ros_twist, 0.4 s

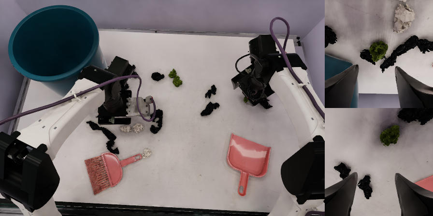R 455 -277 85, 22 -23 -95, -81 -59 -4, 61. L 365 194 69, -1 0 -100, -100 -8 1, 60. Camera 147 2 763, 34 1 -94, 4 -100 1

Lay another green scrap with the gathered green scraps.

right_twist: {linear: {x: 0.009, y: -0.034, z: -0.002}, angular: {x: 0.00, y: 0.00, z: -0.11}}
right_gripper: {position: 0.060}
left_twist: {linear: {x: 0.000, y: 0.000, z: 0.000}, angular: {x: 0.00, y: 0.00, z: 0.00}}
left_gripper: {position: 0.060}
